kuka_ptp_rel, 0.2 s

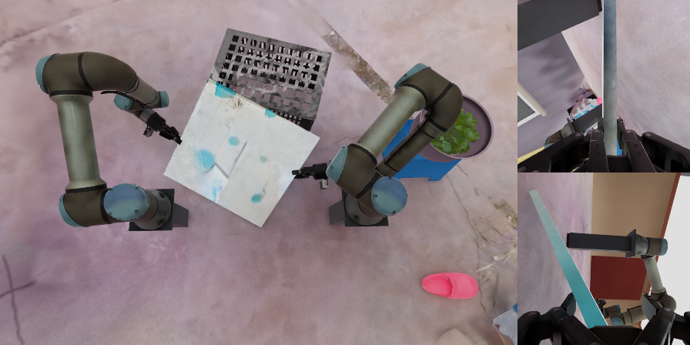R joints 47 -2 133 -127 -49 -95, 177 -154 196, -11 99 6, -4 -6 100, 88. L joints 95 -20 94 -92 -136 108, 365 378 183, -60 -77 -22, 51 -15 -84, 19. Camera -140 -5 1465, 25 0 -97, -2 -100 0

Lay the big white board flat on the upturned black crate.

R: PTP_REL {A1 -0.05, A2 0.01, A3 0.21, A4 -0.26, A5 -0.05, A6 0.00}
L: PTP_REL {A1 0.04, A2 -0.16, A3 0.19, A4 -0.03, A5 -0.03, A6 -0.05}
L: GRIP(0.3)
